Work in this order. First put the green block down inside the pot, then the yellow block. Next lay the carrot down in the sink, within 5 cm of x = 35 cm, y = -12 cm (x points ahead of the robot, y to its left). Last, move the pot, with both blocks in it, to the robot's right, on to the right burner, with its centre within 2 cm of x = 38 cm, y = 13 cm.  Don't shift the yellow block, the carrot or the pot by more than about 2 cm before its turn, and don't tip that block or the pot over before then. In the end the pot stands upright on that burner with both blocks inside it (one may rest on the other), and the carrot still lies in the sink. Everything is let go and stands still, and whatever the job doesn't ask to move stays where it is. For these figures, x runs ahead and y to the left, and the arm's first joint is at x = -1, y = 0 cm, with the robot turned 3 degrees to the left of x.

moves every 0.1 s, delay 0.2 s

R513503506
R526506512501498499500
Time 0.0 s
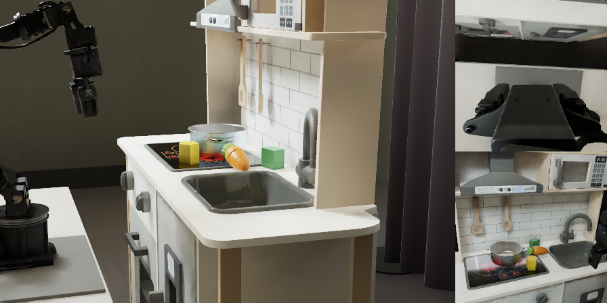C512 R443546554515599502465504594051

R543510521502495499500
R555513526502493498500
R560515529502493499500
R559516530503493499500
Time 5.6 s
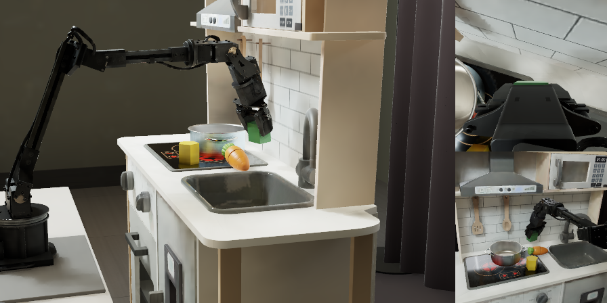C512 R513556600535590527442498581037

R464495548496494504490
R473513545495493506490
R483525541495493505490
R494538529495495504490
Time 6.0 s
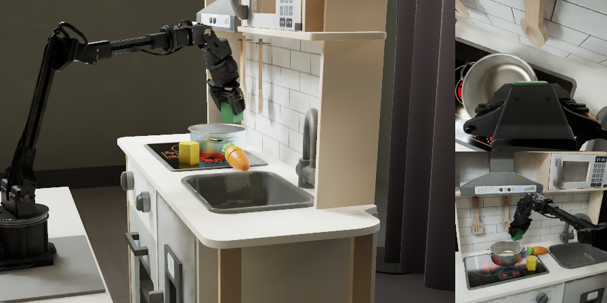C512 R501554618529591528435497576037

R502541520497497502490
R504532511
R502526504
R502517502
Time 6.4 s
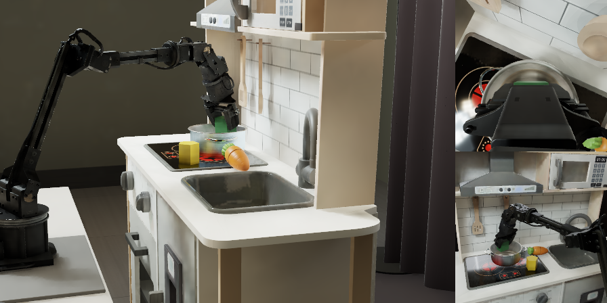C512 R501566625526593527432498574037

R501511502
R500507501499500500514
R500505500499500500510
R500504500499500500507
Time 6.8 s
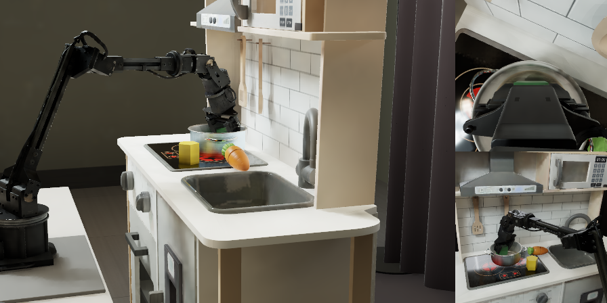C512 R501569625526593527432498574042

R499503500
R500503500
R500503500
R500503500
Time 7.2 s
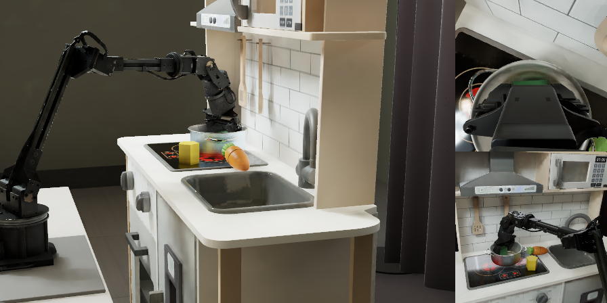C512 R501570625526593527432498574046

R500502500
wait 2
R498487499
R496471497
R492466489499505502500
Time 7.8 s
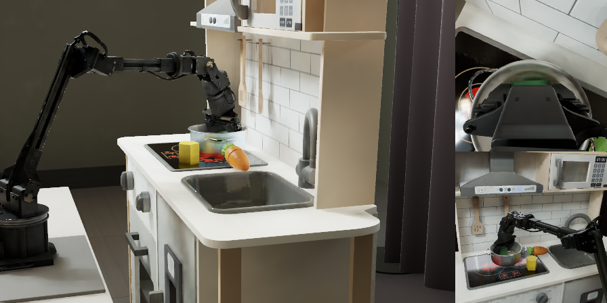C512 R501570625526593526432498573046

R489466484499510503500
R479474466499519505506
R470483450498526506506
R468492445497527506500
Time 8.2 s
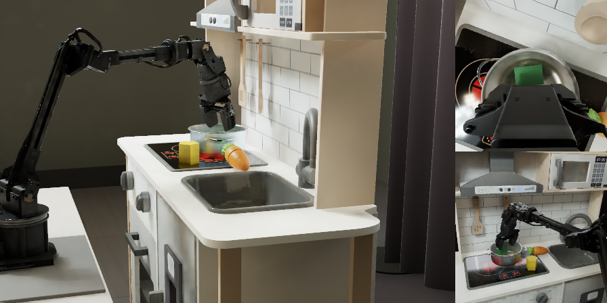C512 R496560619523595520444496583048

R471496448497526505500
R481501460497518503500
R488504473498511502500
R495502486499506501500
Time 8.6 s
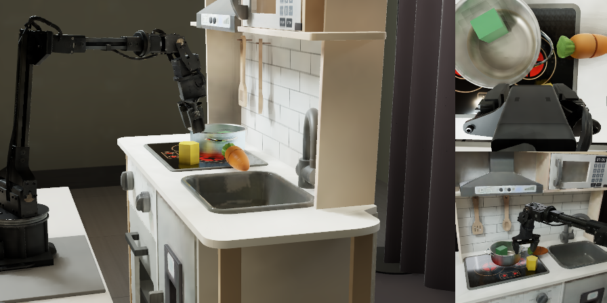C512 R484561600519598507474498597051

R499498493
R501497496
R501497496
R501497496
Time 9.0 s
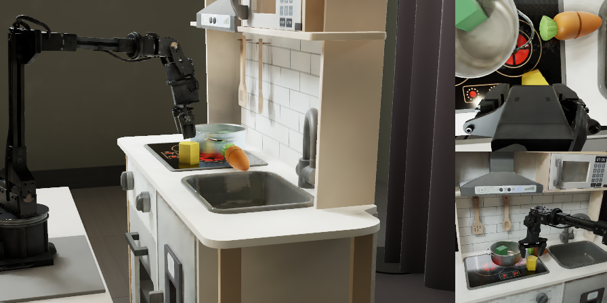C512 R482563597518598505478499598051

R501498497
R501499498
hold
hold
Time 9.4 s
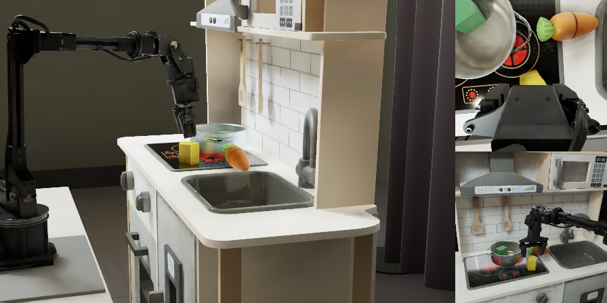C512 R482562597518598505479499598051

hold
R501511500
R502522499
R502522499
R501518499
R501513500
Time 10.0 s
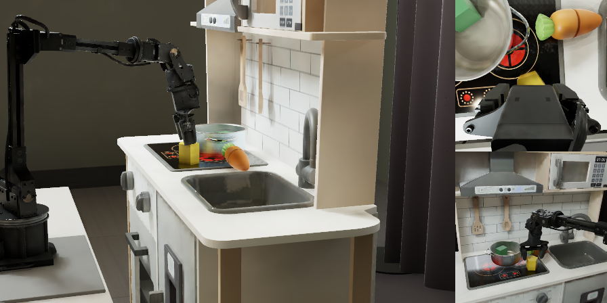C512 R483568596519598505479499598051

R501511501
R501507501500500500460
R500504500500500500460
R500502500500500500463
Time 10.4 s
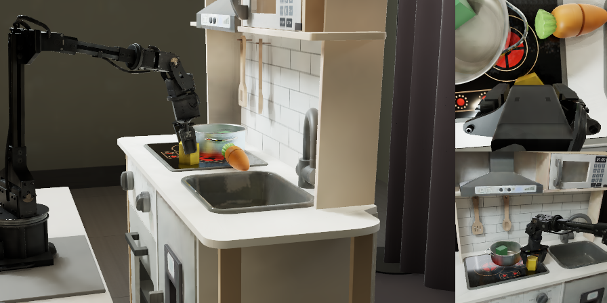C512 R483570596519598506479499598038

R500503500500500501463
R500503500500500501463
R499489501
R498474502499498502490
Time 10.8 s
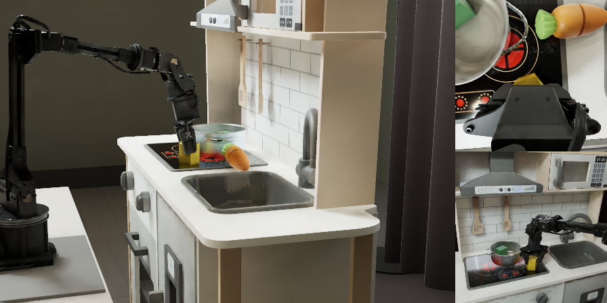C512 R483570596519598505479499598038

R498471503500497502490
R500474506502496501490
R500485504501497501490
R500494504
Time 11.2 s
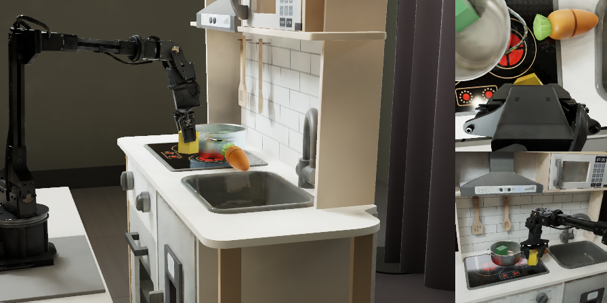C512 R483562596517599503478501598038

R499497503
R499497503
R499497503
R499497502
R499498502
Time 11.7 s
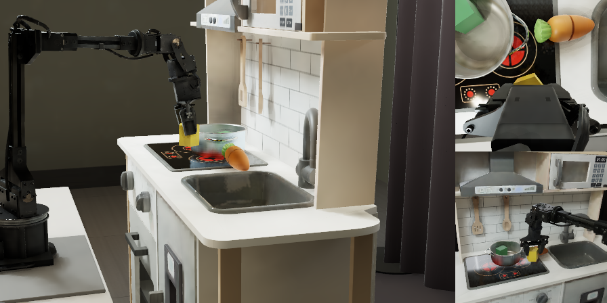C512 R483561596517598504478500597038

R499499502
hold
hold
hold
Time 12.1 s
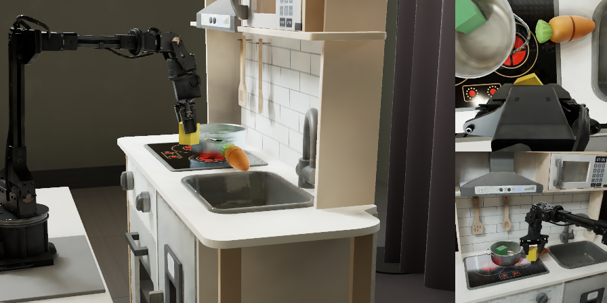C512 R483560596517598504477500597038

R502488506500497500490
R504476511500495501490
R515478528503493499490
R524485541504492497490
R522506544501492498490
R518521541500492499490
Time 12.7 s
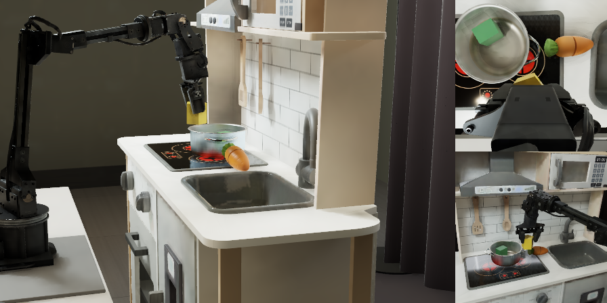C512 R489549605520598510470496595038

R511538530497492501490
R504549519495493503490
R500540510496495502490
R498532505496497502490
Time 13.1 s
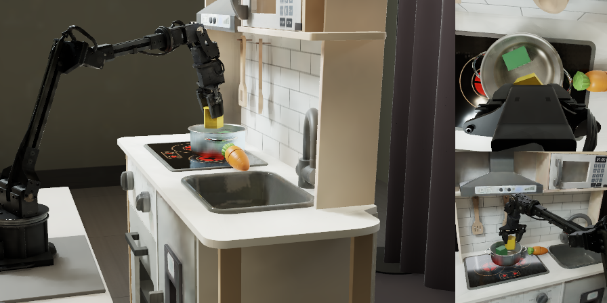C512 R495560617518598510460498592038

R499519502
R499512501
R500508501500500500514
R499505501499500500510
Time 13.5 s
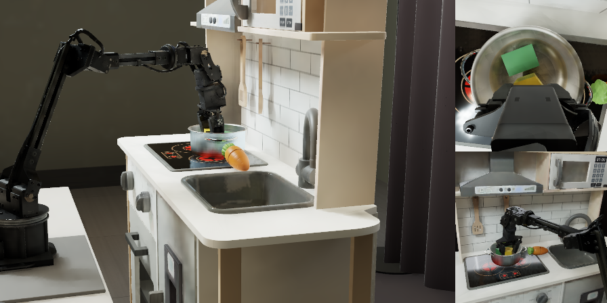C512 R494568618516598508458499591038

R500503501499500499507
R500503501
R499503501
R499503501
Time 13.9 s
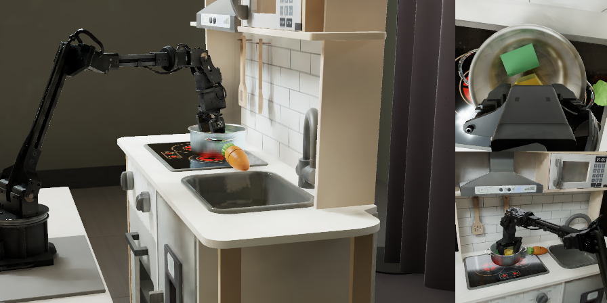C512 R494569618516598508458499591047

R499503501
R500502500
hold
hold
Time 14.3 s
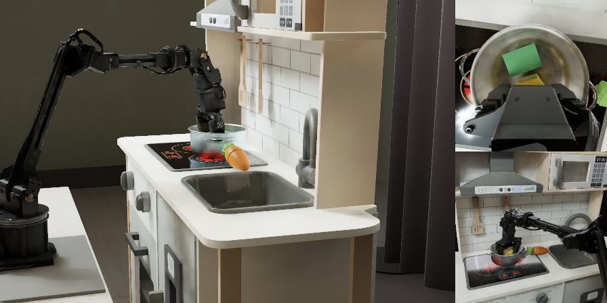C512 R494569619516598509458499591047

R499488500
R499474499
R500470496501508501500
R501472493503516501500
R504480486504527502505
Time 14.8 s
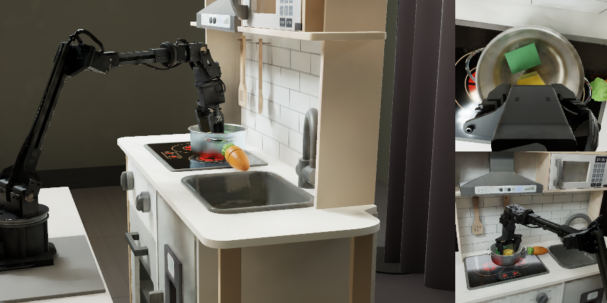C512 R493562618515599508464498593047

R507487480505536503505
R510491474507539503500
R512493468509541503500
R514497464509541504500
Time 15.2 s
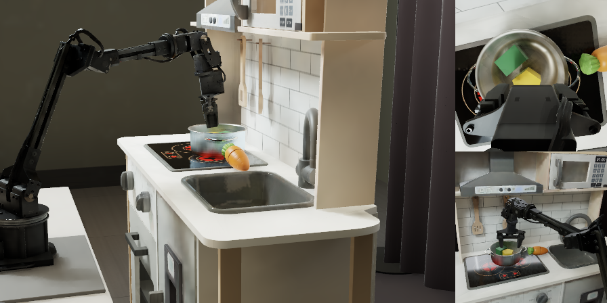C512 R495559611514599506514492599051

R515500464510540504500
R514501466509541505500
R513501467507541506500
R512502472505537506500
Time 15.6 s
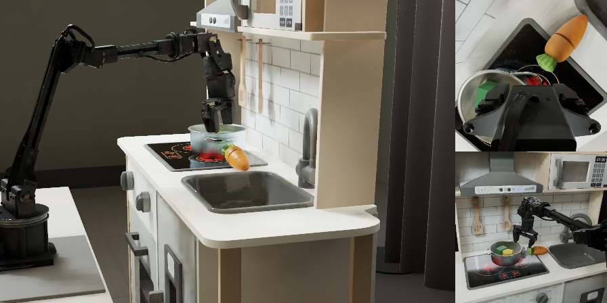C512 R499561600512599509562485577051

R511502475504534505500
R509503478503523504500
R508503480502514503500
R505501487501508502500
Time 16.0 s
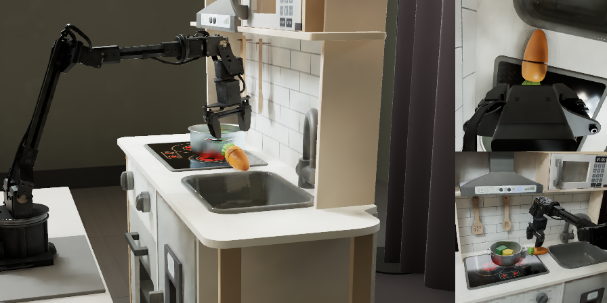C512 R502562590511599509591486540051

R502499494501504501500
R500499497
R500500497
R500499497
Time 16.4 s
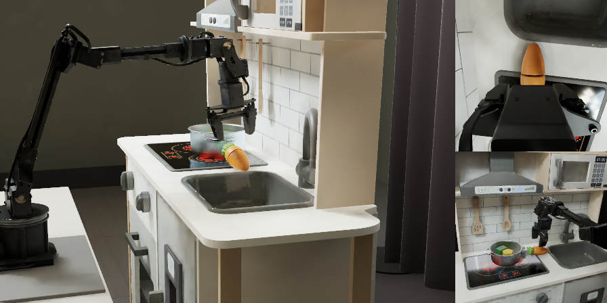C512 R503562588511599509592486536051

R500499498
hold
hold
hold
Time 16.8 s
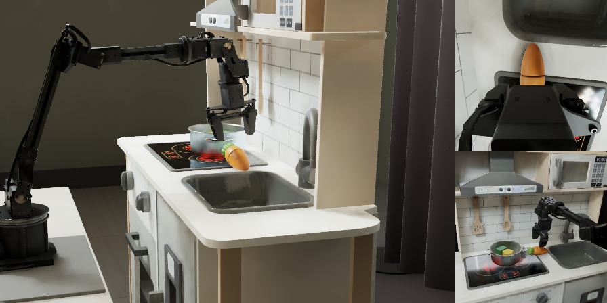C512 R503562588511599510593487535051

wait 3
R501514500499500502500
R502528500499500503500
R502529501499499502500
R501526501499499503500
R501517501
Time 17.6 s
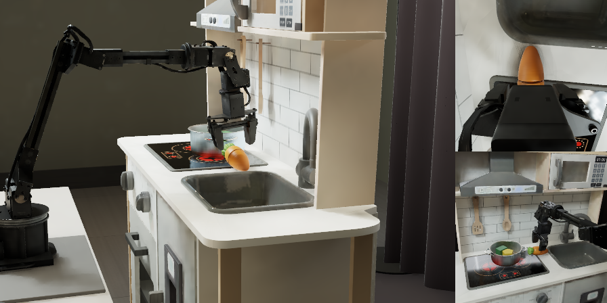C512 R503570587508599509593490534051

R501511501
R501505500499499500460
R501502500499499500460
R501502501500499500463
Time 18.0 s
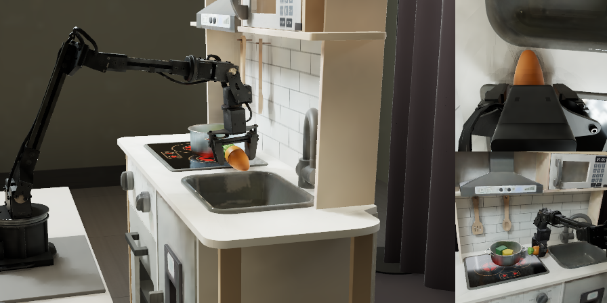C512 R504574588506599508594491534036

R501502501500499500465
R501502500499500500465
R501502500500500500465
R500490497
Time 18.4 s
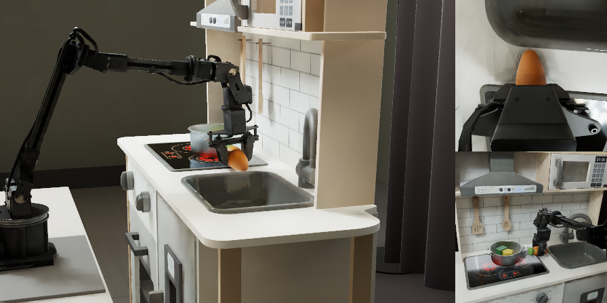C512 R503574587506599508594492534036

R500478493
R500476491
R501477491
R500484495
R500489498
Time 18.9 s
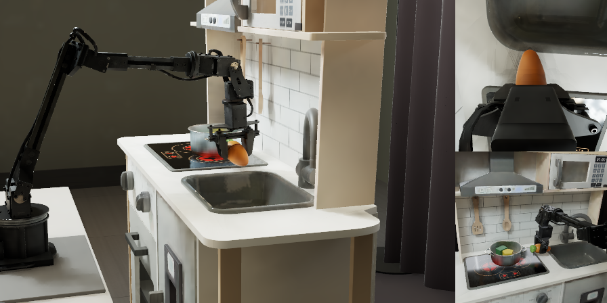C512 R504570585504600507594494534036

R499493500
R499493500
R499493500
R500495500
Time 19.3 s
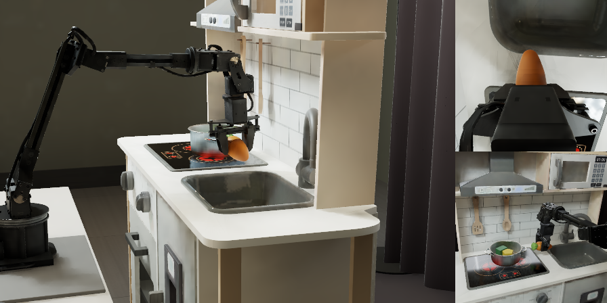C512 R504568584505600508594493534036

R500497500
hold
hold
hold
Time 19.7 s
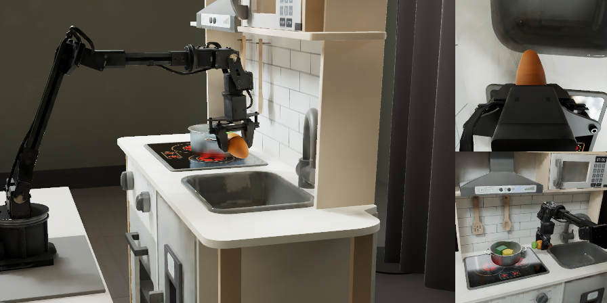C512 R504567584505600508594492534036

hold
R501503485
R502506471
R504509451501503501490
R506512439503505501490
R505520436502506500490
R504528438500505500490
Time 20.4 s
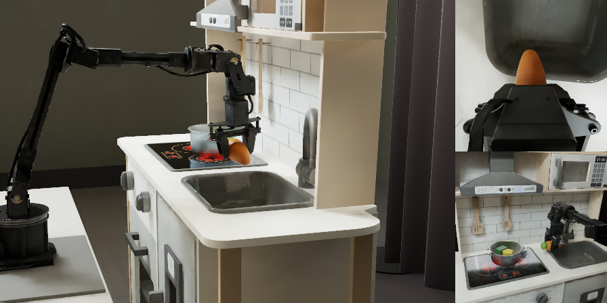C512 R505571565504599511594493534036

R501537451499505501490
R500543461497505500490
R498538478498503501490
R498532490
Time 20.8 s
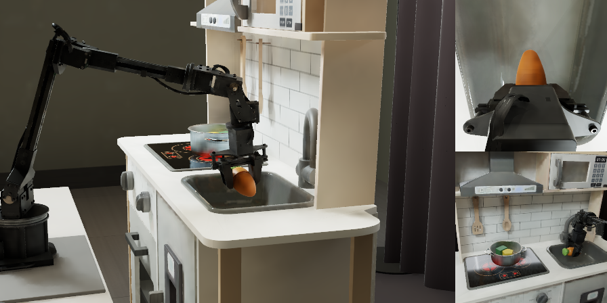C512 R506581549508599510595490530036

R499522497
R498516498
R499510499499500501517
R499507499499500501517
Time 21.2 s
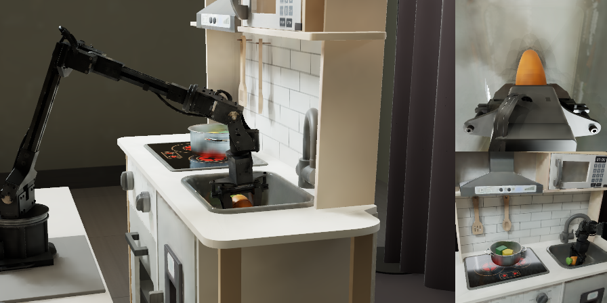C512 R506588547507599509595491528036

R499506499499500501514
R499506499
R499506500
R499506500
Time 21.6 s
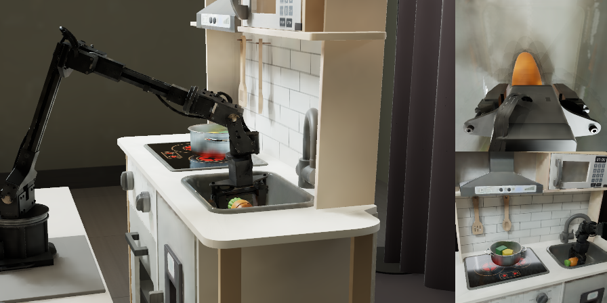C512 R506589547507599509596491528051

R499505500
R499503500
hold
hold
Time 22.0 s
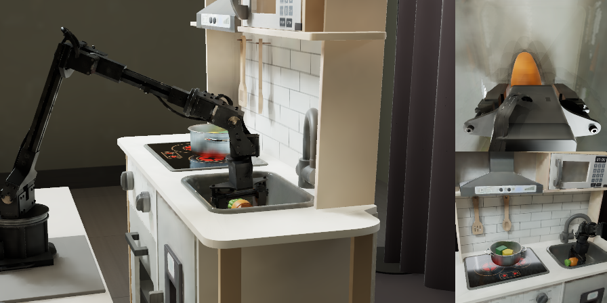C512 R506590547506599509596491528051

hold
R500488499
R500475499
R497467504
R498461509
